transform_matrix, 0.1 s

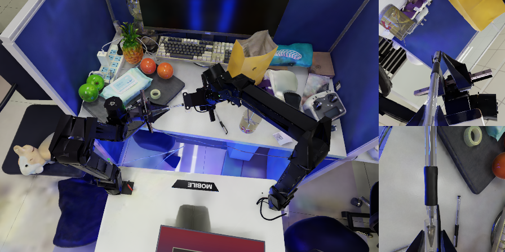R 318 15 181, 32 46 -82, 82 29 49, 14. L 275 135 177, 33 -94 -1, 62 21 76, 8. Camera -176 14 894, 47 3 -88, 9 -100 1
right matrix: -0.470 0.821 0.323 0.318 0.835 0.295 0.464 0.015 0.286 0.488 -0.824 0.181; gripper: 0.014
left matrix: 0.713 0.616 0.334 0.275 0.257 0.214 -0.943 0.135 -0.652 0.758 -0.005 0.177; gripper: 0.008

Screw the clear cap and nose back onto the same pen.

right matrix: -0.470 0.823 0.320 0.316 0.832 0.293 0.470 0.019 0.293 0.487 -0.823 0.182; gripper: 0.000
left matrix: 0.714 0.617 0.332 0.274 0.255 0.213 -0.943 0.134 -0.652 0.758 -0.005 0.177; gripper: 0.000
